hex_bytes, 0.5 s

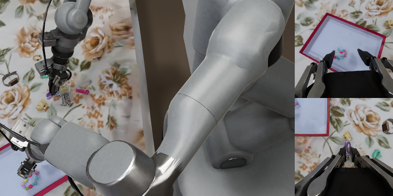R -322 1090 790, -32 92 -23, -57 0 82, 15. L -346 1074 519, -40 90 18, 42 0 91, 70. Camera 1146, 0 82 58, 100 0 0

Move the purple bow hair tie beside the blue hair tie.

742B5A7A27B68088BFEBA8C8B918A46CC7DAAA5741
